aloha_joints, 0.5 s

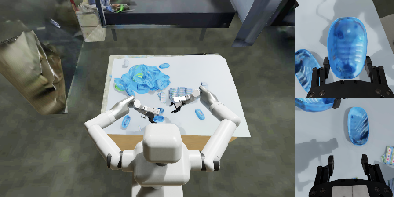R joints 84 38 -112 -62 50 -18 61, 471 -112 100, -12 70 -70, 95 28 12, 49. L joints -66 40 88 -89 -28 12 -54, 387 18 82, -10 -65 -75, -96 27 -10, 59. Camera -152 45 1298, 51 3 -86, 3 -100 -2
[-1.153, 0.701, 1.535, -1.555, -0.496, 0.206, -0.937, 0.85, 1.459, 0.656, -1.963, -1.074, 0.869, -0.310, 1.071, 0.71]

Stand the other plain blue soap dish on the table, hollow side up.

[-1.352, 0.398, 1.728, -1.605, -0.230, 0.655, -1.077, 0.70, 1.600, 0.421, -2.127, -1.002, 0.546, -0.119, 1.077, 0.49]
